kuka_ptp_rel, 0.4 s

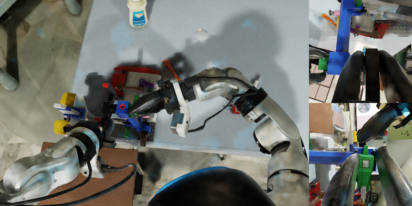R joints -60 -43 33 22 -15 -62 29, 288 17 169, 5 98 -21, 13 20 97, 26. L joints -112 88 -98 -30 49 -26 -22, 287 86 152, 53 -43 -73, 42 88 -22, 12. Camera 111 33 661, 33 -11 -94, -32 -95 0

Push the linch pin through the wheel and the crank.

R: PTP_REL {A1 0.35, A2 -2.76, A3 -0.29, A4 1.38, A5 2.01, A6 -3.27, A7 0.21}
R: GRIP(25.0)
L: PTP_REL {A1 0.00, A2 0.00, A3 0.00, A4 0.00, A5 0.00, A6 0.00, A7 0.05}
L: GRIP(0.0)
